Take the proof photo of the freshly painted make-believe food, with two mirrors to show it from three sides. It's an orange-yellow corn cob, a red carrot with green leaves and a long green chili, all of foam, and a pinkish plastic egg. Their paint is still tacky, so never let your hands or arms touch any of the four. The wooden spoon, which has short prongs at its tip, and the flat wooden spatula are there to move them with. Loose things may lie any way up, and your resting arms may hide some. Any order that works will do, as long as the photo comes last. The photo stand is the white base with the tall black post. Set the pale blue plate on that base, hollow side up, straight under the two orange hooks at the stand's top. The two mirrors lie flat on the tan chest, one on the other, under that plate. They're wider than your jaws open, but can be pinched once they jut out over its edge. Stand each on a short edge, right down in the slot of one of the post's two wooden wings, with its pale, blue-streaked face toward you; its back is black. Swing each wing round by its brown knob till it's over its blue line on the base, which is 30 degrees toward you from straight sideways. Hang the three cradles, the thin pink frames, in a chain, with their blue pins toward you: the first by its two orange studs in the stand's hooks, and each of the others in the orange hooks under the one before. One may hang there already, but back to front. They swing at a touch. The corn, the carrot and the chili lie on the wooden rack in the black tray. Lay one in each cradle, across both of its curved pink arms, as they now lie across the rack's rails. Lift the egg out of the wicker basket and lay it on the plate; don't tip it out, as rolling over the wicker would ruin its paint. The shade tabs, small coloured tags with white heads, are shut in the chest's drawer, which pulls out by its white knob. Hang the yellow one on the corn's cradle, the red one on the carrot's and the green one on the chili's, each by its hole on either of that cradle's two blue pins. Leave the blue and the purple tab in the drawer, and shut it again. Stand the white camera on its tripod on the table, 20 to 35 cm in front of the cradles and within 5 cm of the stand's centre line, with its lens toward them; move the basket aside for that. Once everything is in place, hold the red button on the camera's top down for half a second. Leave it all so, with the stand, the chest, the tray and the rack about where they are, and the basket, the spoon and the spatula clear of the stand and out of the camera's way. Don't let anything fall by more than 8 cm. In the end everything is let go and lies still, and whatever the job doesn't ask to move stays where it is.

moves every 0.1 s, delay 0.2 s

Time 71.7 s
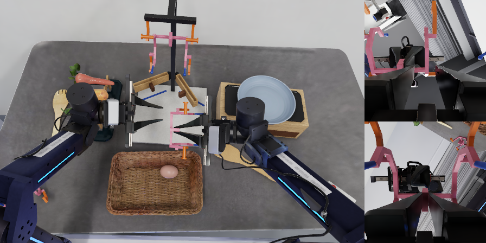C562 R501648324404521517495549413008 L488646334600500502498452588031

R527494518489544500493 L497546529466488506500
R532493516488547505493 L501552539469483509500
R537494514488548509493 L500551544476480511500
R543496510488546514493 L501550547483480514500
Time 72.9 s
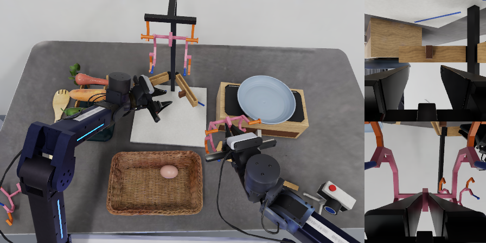C562 R534645327480522595402501479008 L497686374580542542453500588039

R504499500 L503503504
R503499500 L499499503
R503499501 L499499503
R503499501 L499499503
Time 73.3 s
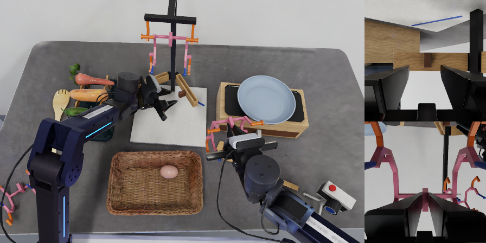C562 R534645327481522596402500481008 L499688375580543543452501588039

R502499500 L499499503
hold
hold
hold
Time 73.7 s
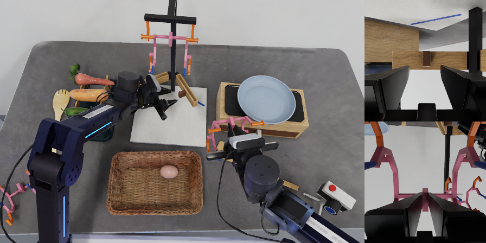C562 R535645327483522596402500482008 L499688376580542543452501588039

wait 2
L505503503
L511506506
L515508507
L516508506
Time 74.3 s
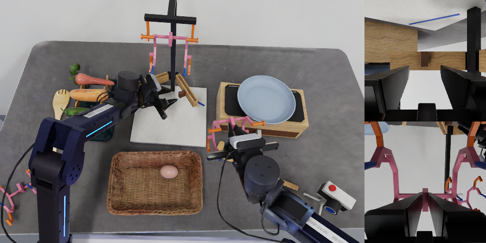C562 R535645327483522596402500482008 L500689377579542544452500588039

L515507507
L514507507
L509504504
L504502500
